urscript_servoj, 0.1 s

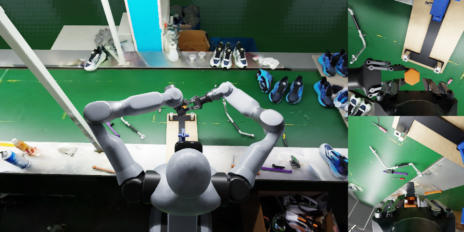R joints -139 -54 92 70 -113 -26 59, 544 -2 277, -13 84 -52, -87 -35 -35, 26. L joints 115 59 -97 -105 -7 2 59, 522 7 325, 43 -18 -88, -26 91 -31, 48. Camera -192 33 1330, 54 2 -84, 3 -100 -1
servoj([-2.4246, -0.9462, 1.6067, 1.2212, -1.9686, -0.4468, 1.0267]) # right
rq_move(181) # right
servoj([2.0094, 1.0315, -1.6843, -1.8251, -0.1206, 0.0351, 1.0294]) # left
rq_move(119) # left

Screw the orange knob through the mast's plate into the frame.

rq_move(255) # right
servoj([2.0320, 1.0413, -1.6727, -1.8167, -0.1041, 0.0417, 1.0099]) # left
rq_move(122) # left
